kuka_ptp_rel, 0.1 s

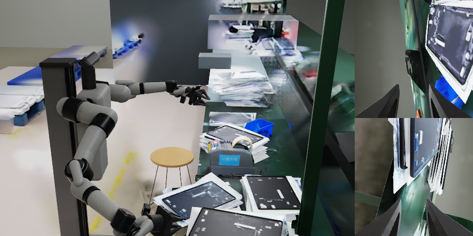R joints 11 61 29 -71 -63 -75 17, 438 -479 39, 76 56 -34, 27 21 94, 30. L joints 12 77 30 -109 -8 -41 -21, 551 323 222, 76 -60 -26, -20 16 -97, 35. Torso joints 480. Base. Camera 475 -1673 861, -4 94 -34, 100 4 0

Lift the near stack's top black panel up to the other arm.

R: PTP_REL {A1 -0.17, A2 -0.14, A3 -0.16, A4 0.00, A5 -0.19, A6 0.00, A7 0.15}
R: GRIP(29.4)
L: GRIP(35.5)
